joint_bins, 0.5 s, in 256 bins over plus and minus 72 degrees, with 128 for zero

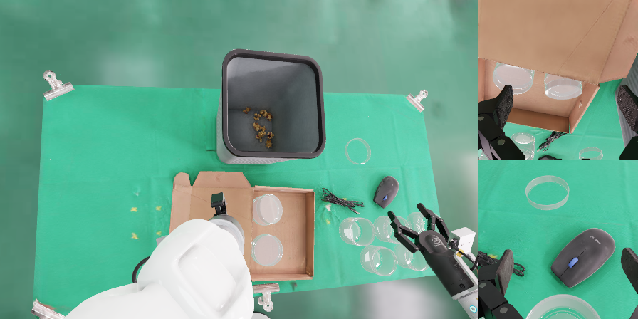R joints 3 -32 1 81 -19 -17 -15, 437 -441 101, 84 14 -52, 16 -99 -1, 97. L joints -131 66 92 -75 79 81 117, 422 83 191, 4 -23 -97, 99 17 0, 97. Camera 459 197 850, 16 -22 -96, -6 -98 21

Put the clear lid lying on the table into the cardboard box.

181 150 66 129 130 147 154 255 128 128 128 128 128 128 128 254
